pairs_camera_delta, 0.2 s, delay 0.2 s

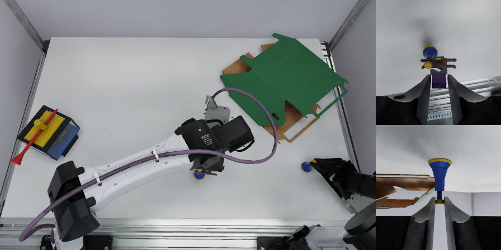R 397 122 823, -38 -6 92, -75 60 -27, 14. L 53 106 741, 10 6 99, 98 16 -11, 20. Camera 860, 0 -42 -91

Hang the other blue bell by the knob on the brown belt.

R: position x=-9 y=-10 z=-27 rotation rx=-0.6 ry=-1.0 rz=-1.6 grip=-14 | L: position x=-2 y=-1 z=+3 rotation rx=+1.5 ry=-1.2 rz=-0.1 grip=-20
